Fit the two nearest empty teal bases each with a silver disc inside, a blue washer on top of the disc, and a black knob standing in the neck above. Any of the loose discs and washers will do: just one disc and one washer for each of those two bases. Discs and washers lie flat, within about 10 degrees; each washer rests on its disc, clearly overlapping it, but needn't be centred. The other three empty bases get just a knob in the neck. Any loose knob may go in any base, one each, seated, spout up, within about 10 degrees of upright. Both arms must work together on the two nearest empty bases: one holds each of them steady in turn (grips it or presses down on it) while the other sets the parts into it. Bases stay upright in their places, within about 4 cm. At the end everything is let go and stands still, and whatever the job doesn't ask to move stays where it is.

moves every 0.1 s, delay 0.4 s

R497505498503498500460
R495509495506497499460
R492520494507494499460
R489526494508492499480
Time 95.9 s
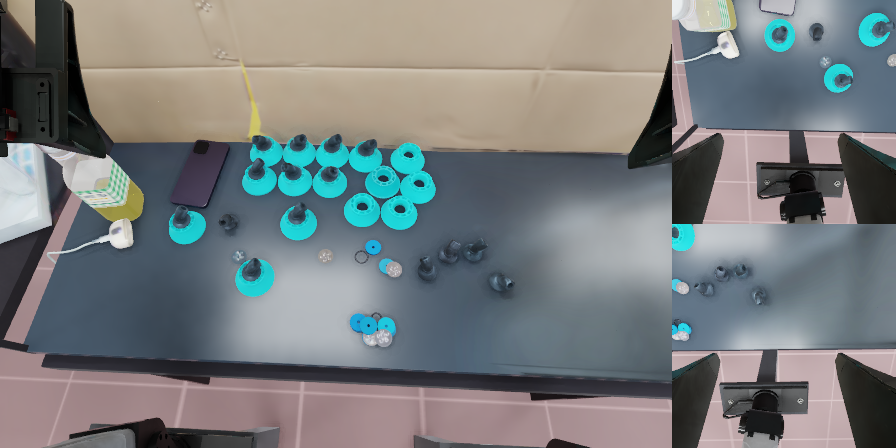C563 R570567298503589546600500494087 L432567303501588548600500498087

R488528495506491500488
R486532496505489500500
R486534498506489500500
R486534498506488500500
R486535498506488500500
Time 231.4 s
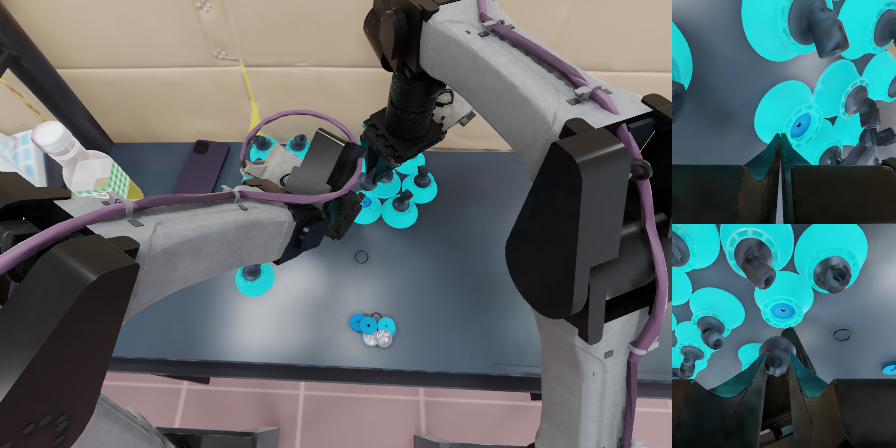C563 R510623332498600505554506416016 L500638326513578561555443560000

R497507498 L499502499
R497505498 L499502499
R497504498
R497502499 L499502499
R497502499 L500502499
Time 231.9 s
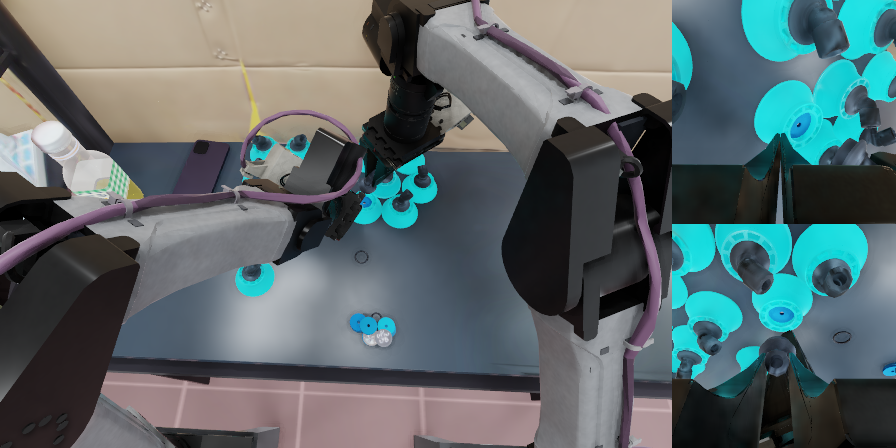C563 R510625331498600504553504416016 L500638326513578561555443560000

R497502499 L499502499
R497502499
R497502499 L499502499
R497502499 L499502499
R498502499
hold
L499502499
L499502499
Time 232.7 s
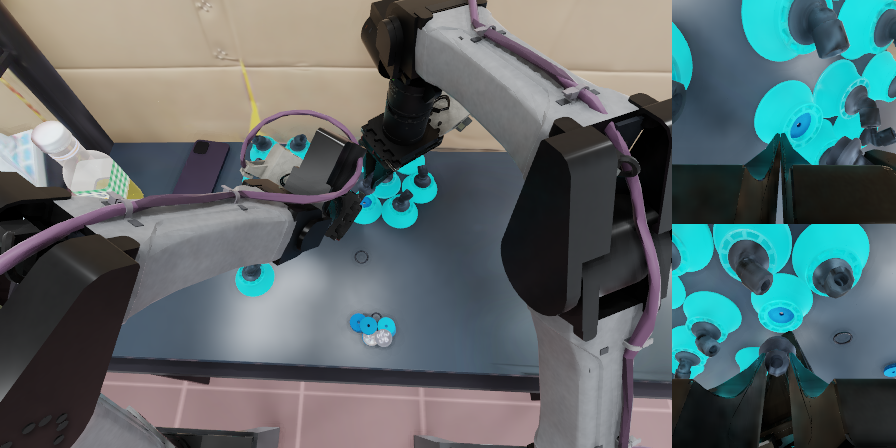C563 R510626331498600503554504416016 L500638326513578561555443560000

L500502499
R500504500499500499500 L500502499
R500508500 L499502499
R499511501498500499500
R499512501 L499502499
R500508501 L500502499
R500505501499500499500 L500502499
R500505500 L499502499
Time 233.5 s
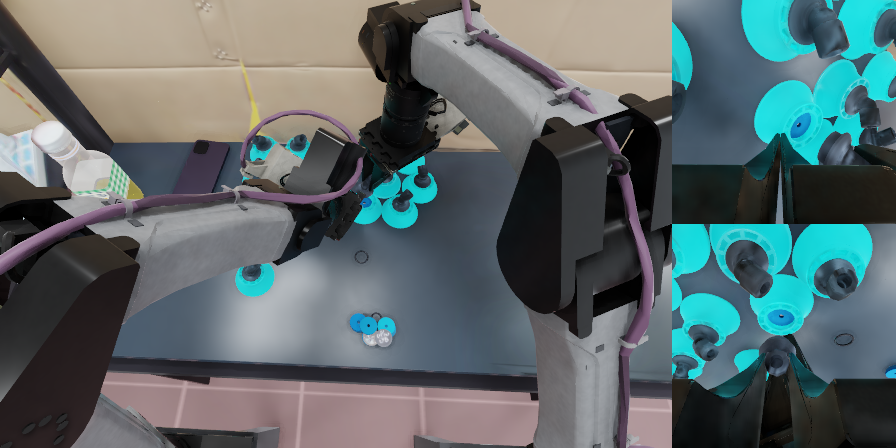C563 R509628331498600502553503415016 L500638326513578561555443560000

R500506500498500499500
R500505500 L500502499
R500505501499500499500 L499502499
R500502502 L499502499
R500501502 L500502499
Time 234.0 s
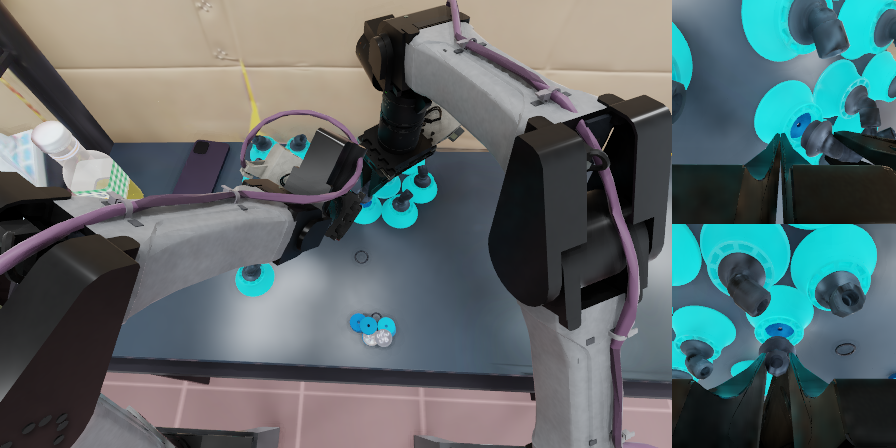C563 R509632331499600499553500415016 L500638326513578561555443560000

R500498503
R500498503 L500502499
R500498503 L499502499
R500498503 L499502499
R500498503
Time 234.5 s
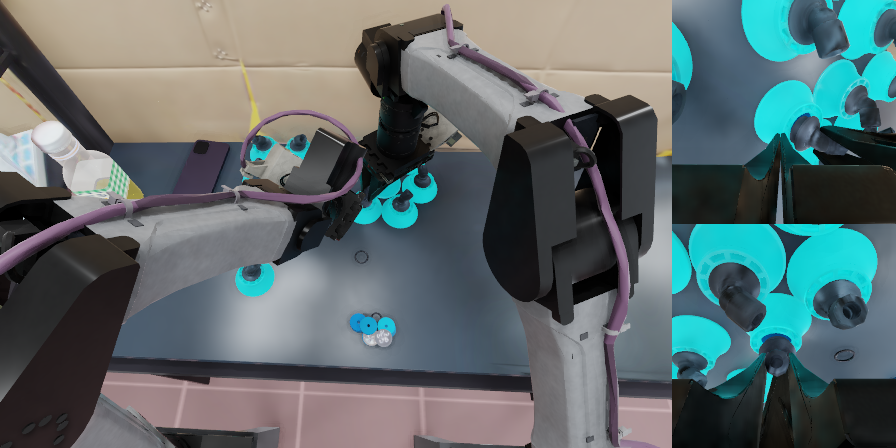C563 R509634330500600498553498415016 L500638326513578561555443560000

R500498503
R500498502 L500502499
R500498502 L499502499
R500498501 L499502499
R500498501 L500502499
R501498501 L500502499
R501498501 L499502499
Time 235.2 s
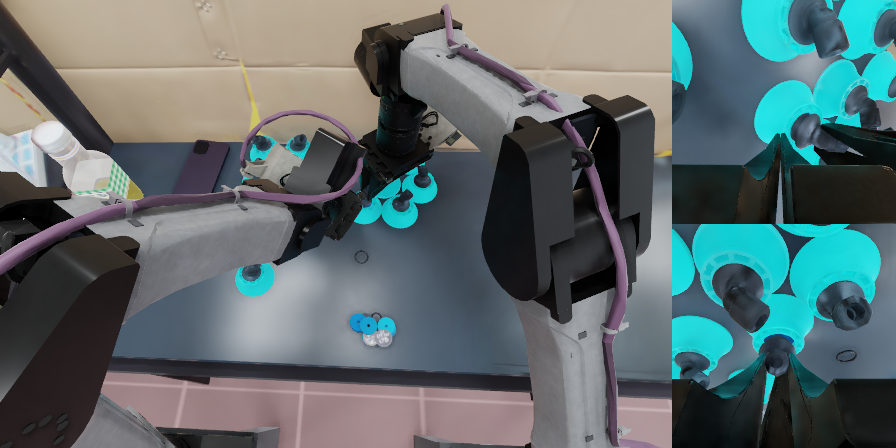C563 R509634331500600498553499415016 L500638326513578561555443560000

R500498501 L499502499
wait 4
R503500498
R505500498498501500500
R505500497
R504500498
R503500500
R503500500
R502500500
R502500500
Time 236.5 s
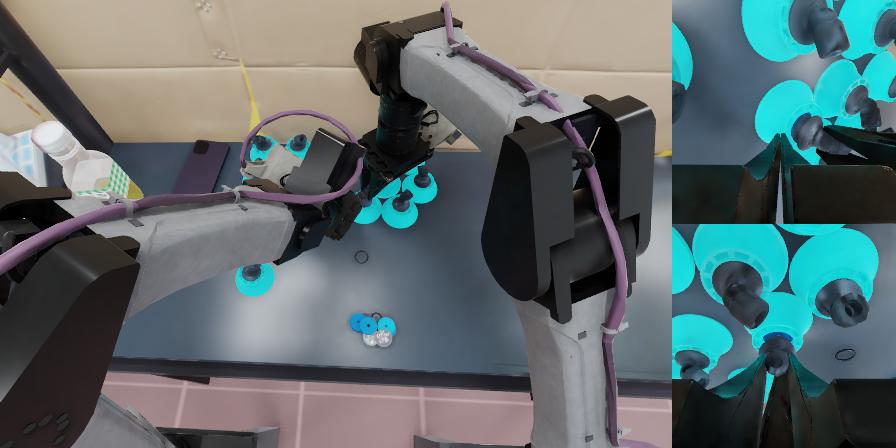C563 R509634331500600498553498415016 L500638326513578561555443560000

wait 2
R503501502
R504503504500501500500
R505505504
R505507503
R503507502
R503506501
R502505501
R502504501
R502504501
